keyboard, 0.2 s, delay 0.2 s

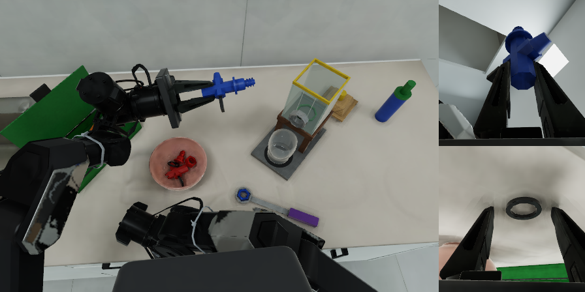R -119 705 138, -18 94 29, -84 0 -54, 49. L -24 417 337, 98 -17 11, -20 -84 51, 20. Camera 722, 0 88 47, 100 0 0

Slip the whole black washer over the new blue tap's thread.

R> f1 x2 L> x20
